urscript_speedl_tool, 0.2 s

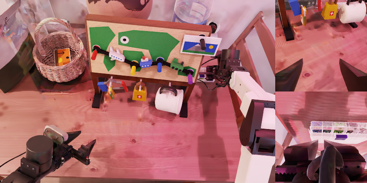R 344 804 587, 0 80 60, -100 1 -1, 12. L -143 719 258, 55 51 66, 83 -22 -52, 64. Camera 849, 3 85 52, 100 -3 0

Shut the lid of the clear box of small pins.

speedl(in_tool([-0.002, 0.003, -0.002, 0.00, 0.00, 0.00]), a=5) # right
rq_move(215) # right
speedl(in_tool([0.000, 0.000, 0.000, 0.00, 0.00, 0.00]), a=5) # left
rq_move(66) # left
